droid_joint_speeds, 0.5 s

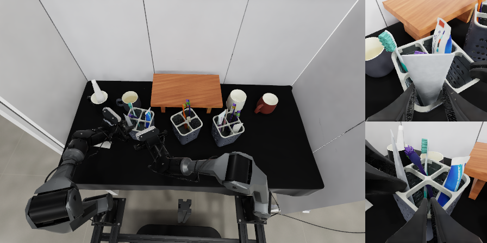R joints 72 116 -74 77 -43 -56, 290 151 141, 82 47 -32, 50 -87 1, 3. L joints 10 72 -36 -72 42 103, 315 226 141, 62 -52 -58, -65 -76 0, 34. Camera -95 10 883, 50 -2 -87, -1 -100 2

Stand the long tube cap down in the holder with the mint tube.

[0.00, 0.00, 0.00, 0.00, 0.00, 0.00, 0.97, 0.01, 0.01, 0.01, -0.02, 0.01, 0.02, 1.00]
